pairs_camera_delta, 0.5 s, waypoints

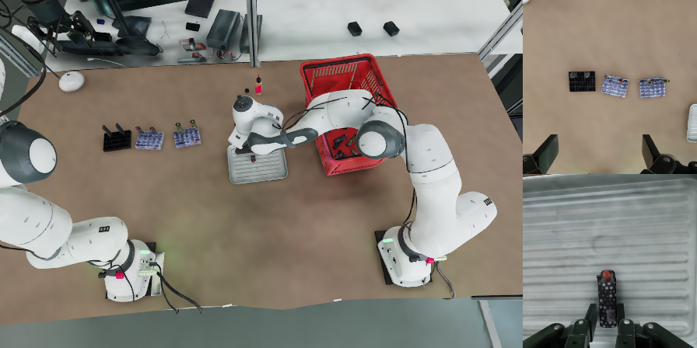R -41 -102 1299, 5 40 92, -99 13 0, 26. L -563 -385 873, 2 41 91, 99 -15 4, 88. Camera 1166, -1 -41 -91

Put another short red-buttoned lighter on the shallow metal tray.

R: position x=+78 y=-105 z=-149 rotation rx=-2.0 ry=-0.3 rz=+1.9 grip=+9
